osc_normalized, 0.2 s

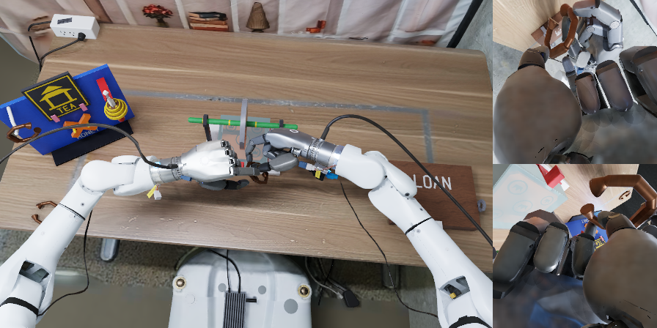R 477 -9 169, -34 66 -67, -91 -40 7, 5, tips -53 -157 226, -54 -171 227, -28 -136 138, -7 -141 132, 7 -153 121. L 431 -10 194, 23 -65 -72, 39 -62 68, 23, tips -63 150 220, -63 183 219, -32 148 126, -15 158 120, 5 161 111. Camera 110 -17 1036, 39 2 -92, 5 -100 0

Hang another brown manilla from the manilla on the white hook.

[0.000, 0.000, 0.000, 0.000, 0.000, 0.000, 1.00, 0.000, 0.000, 0.000, 0.000, 0.000, 0.000, 0.000, 0.000, 0.000, 0.000, 0.000, 0.000, 0.000, 0.000, 0.000, 0.010, -0.039, -0.038, 0.000, 0.000, 0.000, 0.45, 0.000, 0.000, 0.000, 0.000, 0.000, 0.000, 0.000, 0.000, 0.000, 0.000, 0.000, 0.000, 0.000, 0.000, 0.000]
